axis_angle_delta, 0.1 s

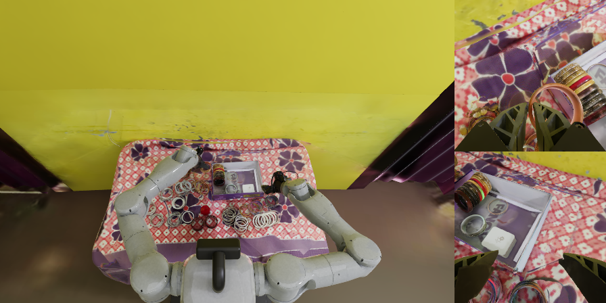R 477 -263 141, 56 32 -76, 48 -87 -1, 79. L 610 108 115, 41 -21 -89, -47 -88 -1, 6. Camera -99 -5 1279, 56 -2 -83, -1 -100 3

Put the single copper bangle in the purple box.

right position: 0.0 0.0 0.0
left position: -1.8 -7.0 1.2; rotation: -0.08 0.01 1.00 11.0; gripper: 0.0
